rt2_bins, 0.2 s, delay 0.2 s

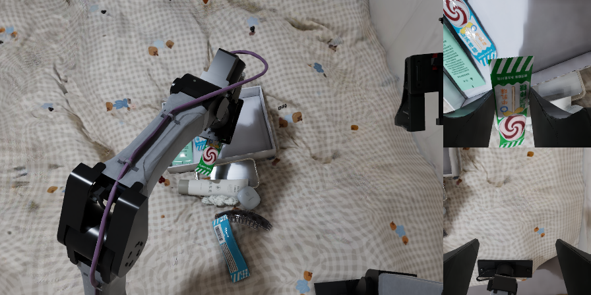R 273 -303 340, 49 -1 -87, 1 -100 1, 87. L 371 24 93, 27 -14 -95, -40 -92 3, 37. Camera 67 27 810, 36 -2 -93, -9 -100 -2

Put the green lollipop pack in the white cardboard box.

0 128 128 128 128 128 128 0 147 128 99 130 131 147 255
